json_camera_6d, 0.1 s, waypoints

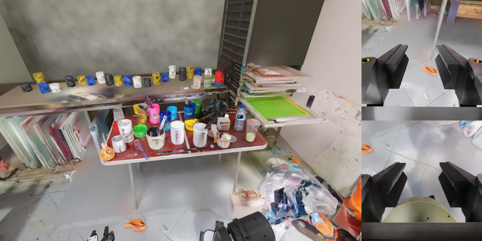R 130 440 630, 11 56 82, 97 12 -21, 41. L -327 458 703, -29 0 96, 94 -18 28, 35. Base. Head 0 32. Camera 813, -1 -85 -53
{"right": {"position": [0.130, 0.440, 0.630], "rotation": [0.210, -0.820, 0.533, 0.972, 0.115, -0.206], "gripper": 0.041}, "left": {"position": [-0.327, 0.458, 0.703], "rotation": [-0.177, -0.983, -0.051, 0.942, -0.184, 0.282], "gripper": 0.035}, "base": [0.000, 0.000, 0.000], "head": [0.000, 0.556]}

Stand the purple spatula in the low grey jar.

{"right": {"position": [0.129, 0.439, 0.630], "rotation": [0.222, -0.820, 0.528, 0.969, 0.124, -0.214], "gripper": 0.042}, "left": {"position": [-0.326, 0.458, 0.704], "rotation": [-0.181, -0.982, -0.048, 0.943, -0.187, 0.277], "gripper": 0.036}, "base": [0.014, -0.007, 0.004], "head": [0.000, 0.556]}
